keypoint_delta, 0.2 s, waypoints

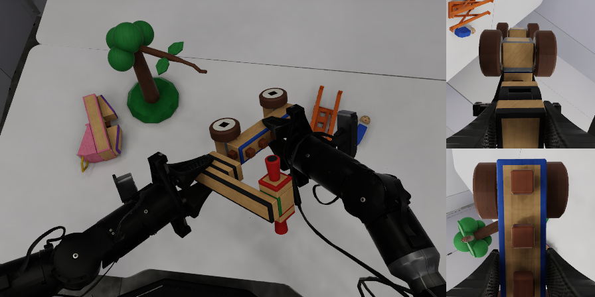R 87 582 247, -48 58 66, 16 80 -58, 31. L -26 541 161, 72 30 63, -19 -79 59, 31. Camera 870, 0 94 35, 100 0 0

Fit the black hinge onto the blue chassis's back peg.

R501501500501509493497491506 L513504504502511493498493505
